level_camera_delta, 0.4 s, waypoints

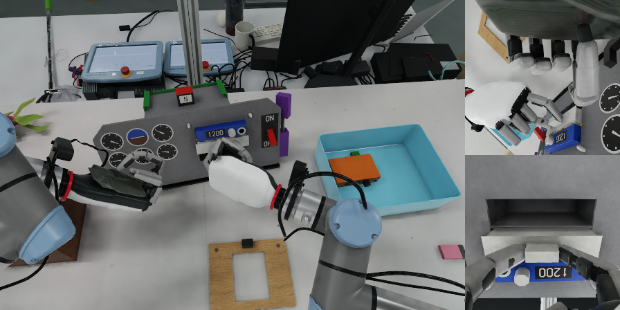R -19 659 435, -21 34 92, -98 0 -22, 36, tips -6 79 237, -4 136 227, -24 81 150, -42 83 144, -64 89 139. L -172 620 380, 61 13 78, 29 88 -38, 0, tips 8 117 216, 3 130 219, 19 91 151, 38 92 152, 53 88 140. Camera 794, 0 85 53, 100 -1 0

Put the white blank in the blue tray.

R505492473500500500464t500500500 Lt500499500i500499500m500500500
